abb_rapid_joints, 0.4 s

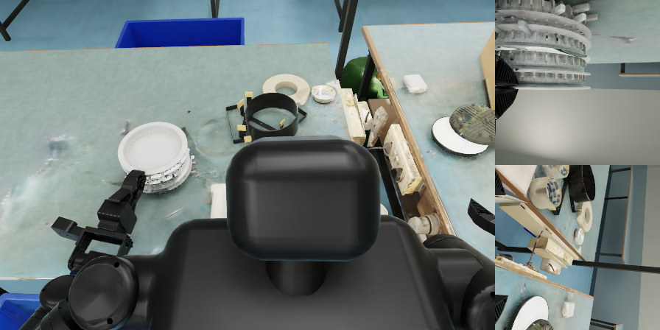R joints 35 -9 -72 -144 -31 40 68, 268 -433 144, 88 38 -28, 40 -91 4, 94. L joints 68 43 29 -143 133 -7 -16, 360 332 96, 98 -21 1, -2 0 100, 4. Camera -155 44 769, 63 3 -78, 0 -100 -3
T_ROB_R: MoveAbsJ [35.1,-8.7,-72.1,-143.9,-31.3,40.3,68.4], vmax, fine, tool0;
T_ROB_R: g_MoveTo 94.4;
T_ROB_L: MoveAbsJ [67.6,43.5,29.4,-142.6,133.4,-7.3,-16.0], vmax, fine, tool0;
T_ROB_L: g_MoveTo 3.9;

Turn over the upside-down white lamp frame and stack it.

T_ROB_L: MoveAbsJ [69.1,43.6,33.2,-142.4,136.0,-4.6,-14.9], vmax, fine, tool0;
T_ROB_L: g_MoveTo 0.0;
